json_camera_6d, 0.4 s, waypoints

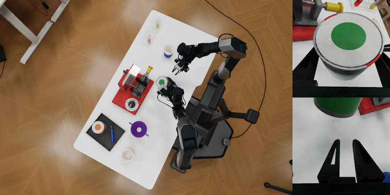R 188 -165 1272, -52 57 63, -68 -73 10, 19. L 116 -90 1242, -36 -70 62, 64 -67 -37, 80. Camera 1357, -1 -23 -97
{"right": {"position": [0.188, -0.165, 1.272], "rotation": [-0.517, 0.377, -0.768, -0.678, -0.728, 0.099], "gripper": 0.019}, "left": {"position": [0.116, -0.090, 1.242], "rotation": [-0.676, -0.266, -0.687, 0.643, -0.668, -0.375], "gripper": 0.080}}

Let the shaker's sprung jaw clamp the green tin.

{"right": {"position": [0.125, -0.178, 1.298], "rotation": [-0.231, 0.699, -0.677, -0.564, -0.663, -0.493], "gripper": 0.034}, "left": {"position": [0.079, -0.095, 1.173], "rotation": [-0.906, 0.194, -0.375, 0.094, -0.773, -0.627], "gripper": 0.068}}
